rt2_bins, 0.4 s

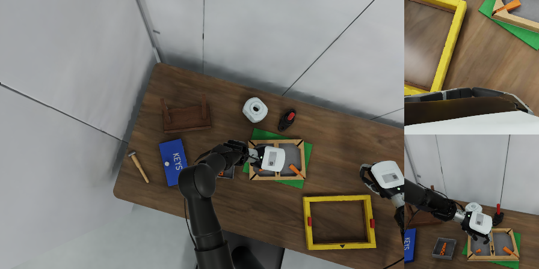R 469 -212 111, -19 28 -94, 83 56 0, 0, tips -51 144 165, -48 161 162, -38 120 98, -57 127 97, -78 130 93. L 432 131 58, -13 4 -99, -13 -99 -2, 28, tips 61 127 171, 57 177 164, 42 123 105, 60 125 99, 80 126 100. Camera 303 350 1218, 14 4 -99, 27 -96 0

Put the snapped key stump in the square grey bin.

0 128 128 128 128 128 128 255 128 128 128 128 128 128 128 128 128 128 128 128 128 128 128 119 131 124 131 126 116 164 128 128 128 128 128 128 128 128 128 128 128 128 128 128 128
